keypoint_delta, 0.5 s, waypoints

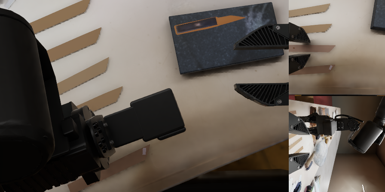R 71 553 52, -100 0 -1, -1 0 100, 40. L -116 688 -40, 0 100 1, 34 0 -94, 26. Camera 708, -7 100 3, 100 7 0

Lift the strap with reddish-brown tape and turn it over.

R500500500500500495500500504 L500509499501499496498500504
